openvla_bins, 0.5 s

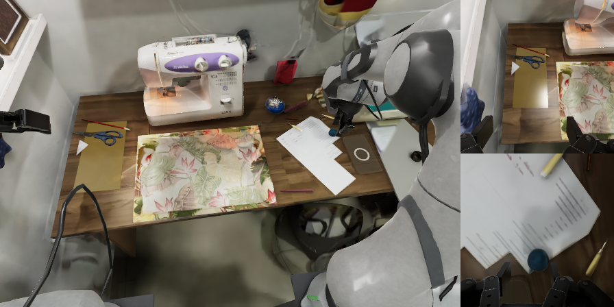R 402 -95 995, -3 56 83, 2 -83 56, 53. L -405 -45 522, -7 8 99, 99 -8 7, 88. Camera 817, 3 -55 -84

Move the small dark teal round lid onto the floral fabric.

128 133 136 128 128 128 151 128 128 128 128 128 128 255
